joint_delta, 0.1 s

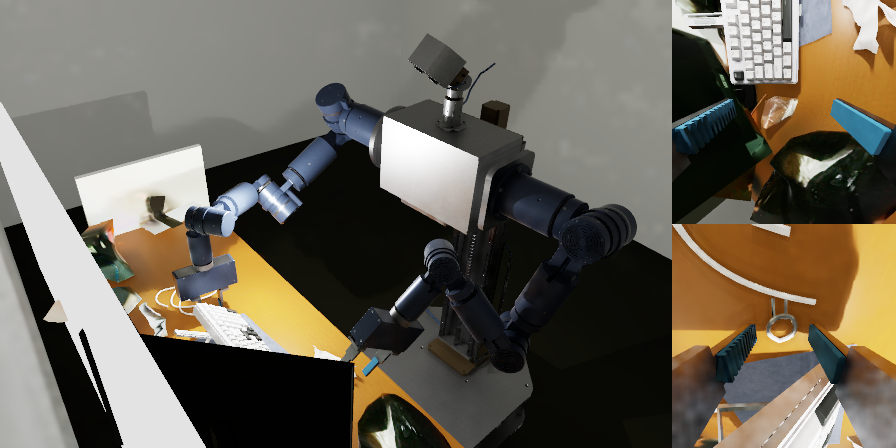R joints 150 -87 50 49 39 -96 -52, 589 -347 33, 2 8 -100, -98 18 -1, 48. L joints -100 -103 152 -124 22 108 48, 504 145 163, 57 -25 -78, -80 7 -60, 92. Torso joints 552. Base. Head -22 52. Camera 1096 773 1141, -54 -63 -56, -76 65 0

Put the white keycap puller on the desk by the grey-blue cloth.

R503500500488503502489498 L500500500500500500500499 B500500500 E501500
